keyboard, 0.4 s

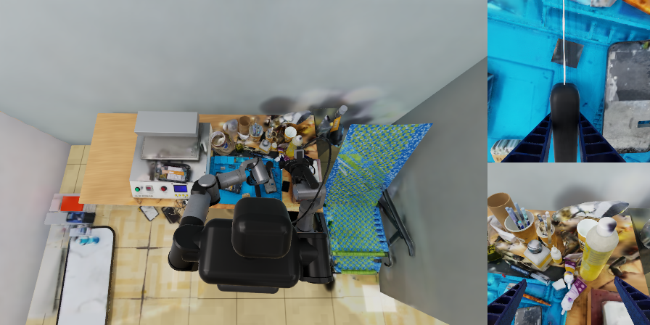R 244 1047 370, -10 57 82, 99 0 12, 103. L 66 1269 261, 0 100 0, 99 0 16, 30. Camera 1288, -1 95 30, 100 1 0

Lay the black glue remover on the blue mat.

L> r9 x11
